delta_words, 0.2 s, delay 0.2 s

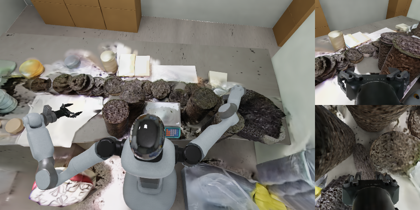R 647 1361 680, 4 100 1, -9 0 100, 41. L -558 1114 555, 49 60 63, 80 -1 -61, 102. Camera 1540, 2 89 46, 100 -2 0

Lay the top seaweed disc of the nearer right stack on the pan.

R left 3 up 2 near 9 tipnear 3 cw 1 close 12
